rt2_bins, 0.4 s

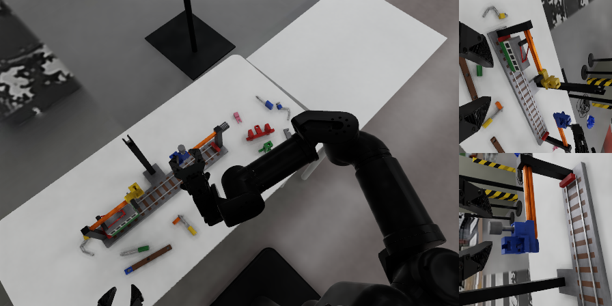R 587 -124 232, 77 -27 -58, 30 95 -3, 35. L 394 227 270, 67 -49 -56, -59 -81 1, 38. Camera 242 6 1053, 28 -27 -92, -69 -72 0

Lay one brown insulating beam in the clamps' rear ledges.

0 126 129 130 128 128 128 146 128 128 128 128 128 128 139
